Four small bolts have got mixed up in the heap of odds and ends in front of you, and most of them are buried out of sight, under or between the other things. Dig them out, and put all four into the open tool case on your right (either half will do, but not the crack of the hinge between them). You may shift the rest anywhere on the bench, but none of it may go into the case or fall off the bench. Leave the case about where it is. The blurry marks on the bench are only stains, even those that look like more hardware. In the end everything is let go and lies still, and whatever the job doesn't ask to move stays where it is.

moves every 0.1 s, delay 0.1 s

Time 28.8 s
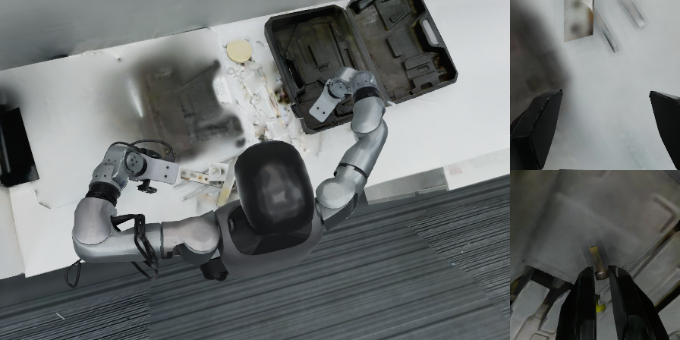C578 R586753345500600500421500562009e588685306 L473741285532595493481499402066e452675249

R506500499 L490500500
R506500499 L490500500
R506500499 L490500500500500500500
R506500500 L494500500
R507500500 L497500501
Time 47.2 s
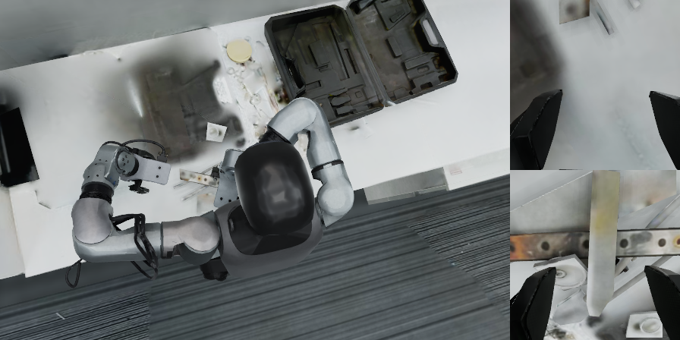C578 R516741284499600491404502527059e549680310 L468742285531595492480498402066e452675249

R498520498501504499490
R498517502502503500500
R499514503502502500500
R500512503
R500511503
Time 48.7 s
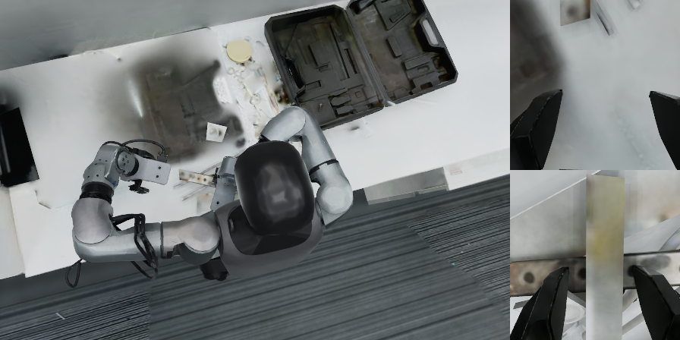C578 R515752282499600491405501531045e547688308 L468742285531595492480498402066e452675249

R502503501
R502503501
R502503501
R502503501
R502503501
R502503501
R502503501
R502503501
R502503501501500499460
R502503501501500499460
R505502500500501498471
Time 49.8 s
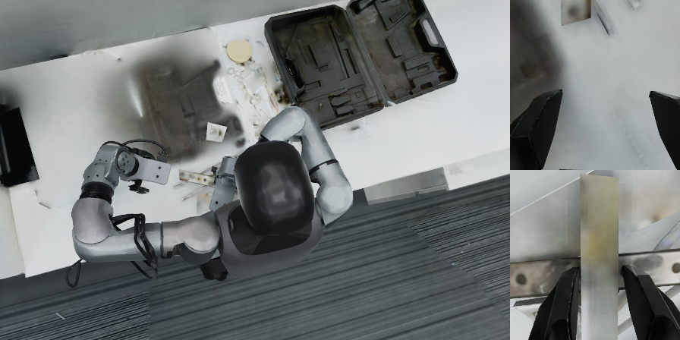C578 R514752283497600492405499531028e547688308 L468742285531595492480498402066e452675249

R505502500500500498474
R505502500500500498474
R505502500500500498474
R505502500
R505502500
R504502500
R504502500
R504502500
R505502500
R505502500
R504502500
R504502500
R504502500
R504502500
R504502500
R504502500
R506493502
R508485503
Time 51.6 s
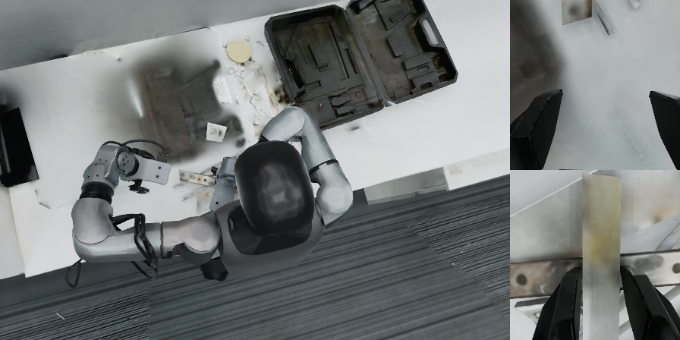C578 R515752283497600492405500530027e548688308 L468742285531595492480498402066e452675249

R518483510500502500490
R522485515500502502490
R520490513
R521494511499500502490
R526497514499501502490
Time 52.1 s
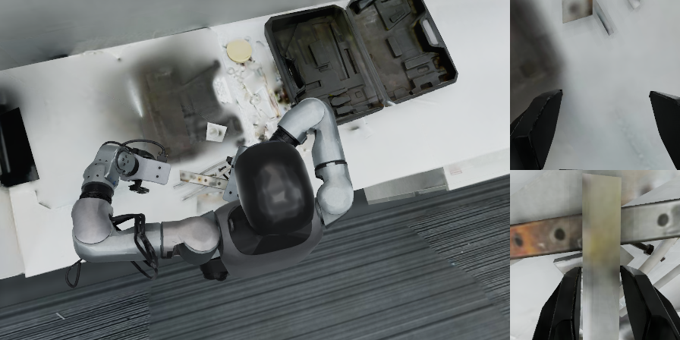C578 R525748288501600492407503536027e558683312 L468742285531595492480498402066e452675249

R528498518
R528498515500500502490
R529499516500500502490
R528498517501500502490
R528499517501500502490
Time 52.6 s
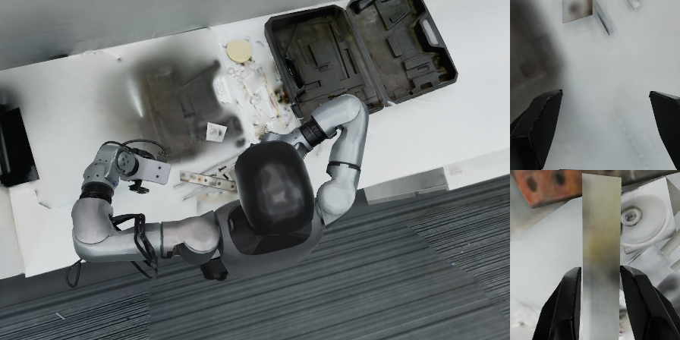C578 R540747297500600492409504542027e575677311 L468742285531595492480498402066e452675249

R529499518501500502490
R529500518500500502490
R523506515500500502490
R516511511
R512513509501500501490
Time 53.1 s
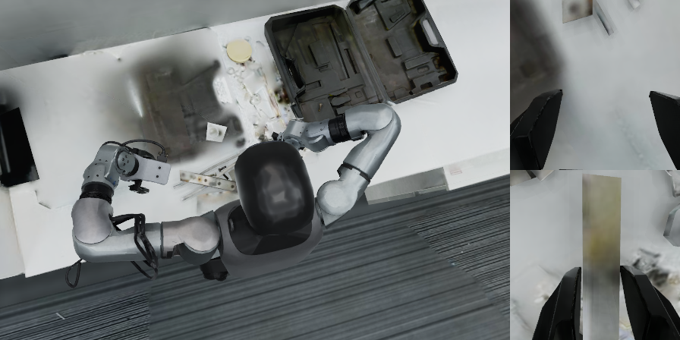C578 R553748304499600491411503546027e588672306 L468742285531595492480498402066e452675249

R510511509
R506507508
R502507506
R500507503
R499508502
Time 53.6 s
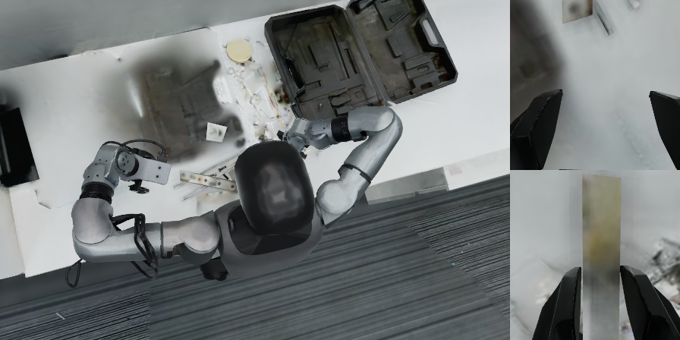C578 R557753306499600492411503546027e590674305 L468742285531595492480498402066e452675249

R499507503
R499507503
R499507503
R499504503
R499502503
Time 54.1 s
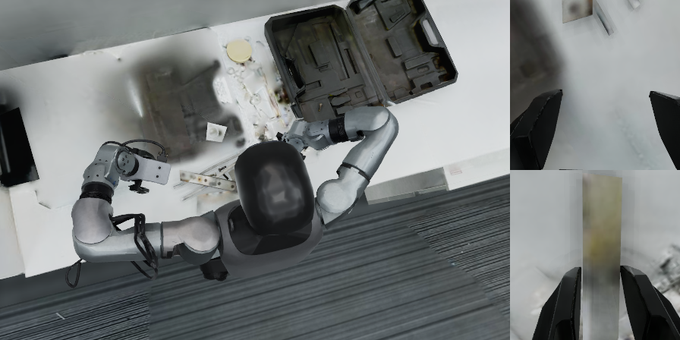C578 R557756306499600491411503546027e589676306 L468742285531595492480498402066e452675249

R499500503
R499500503
R499500502
R499500502
R499500502
R499500502
R499500502
R499500502
R499500502
R499500502
R499500502
Le500500500
L499500500500499500500e500500499
L498499501501498501500e500499499
L497498503501496501500e500498497
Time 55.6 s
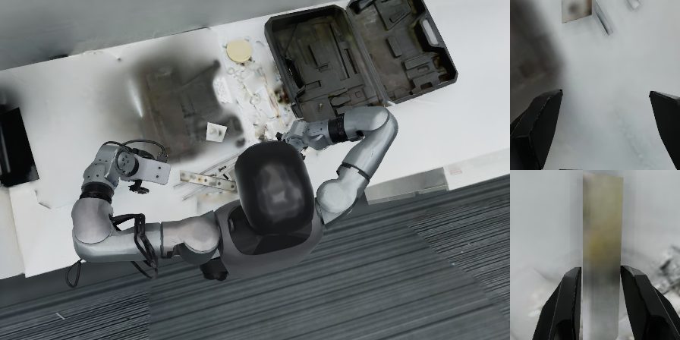C578 R557757306498600492411502545027e589676306 L468742285531595492480498402066e452675249

L497497504502494501500e500498496
L497496505503493501500e500497495
L497495506503492501500e500497494
L497494507504491501500e500497494
L497494507504490500500e500498492
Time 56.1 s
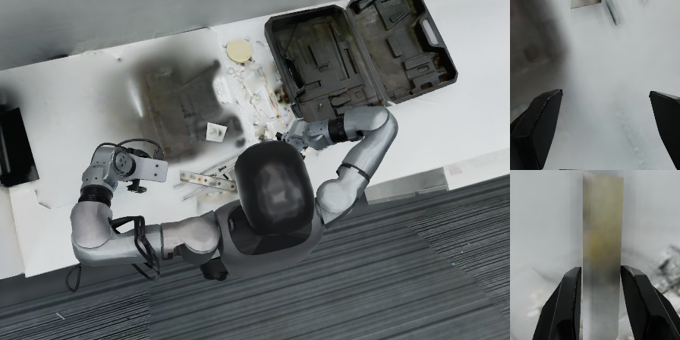C578 R556757307498600492411502545027e589677306 L466741286528596497489500401066e452674247

L497494507505488500500e500499491
L498495507504487499500e500501490
L499497504504486498500e500503489
L500500502503485497500e500505489
L502504499501484496500e499508488
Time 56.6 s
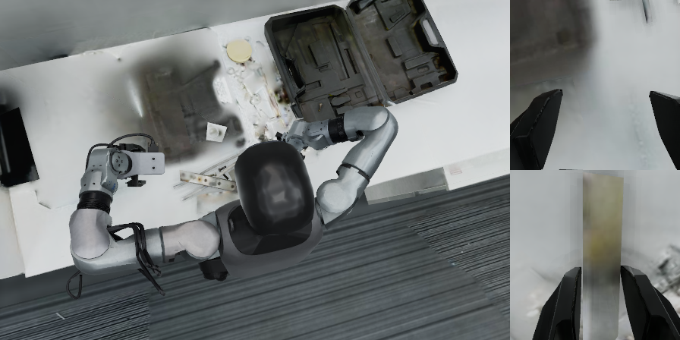C578 R556757307498600492411502545027e589677306 L464737291527596512507511401066e453673244

L504507497500484494500e499510490
L506509496499485493500e499511490
L509509496499485492500e499511492
L513508500499486491500e499513494
L517508502499487490500e499515496
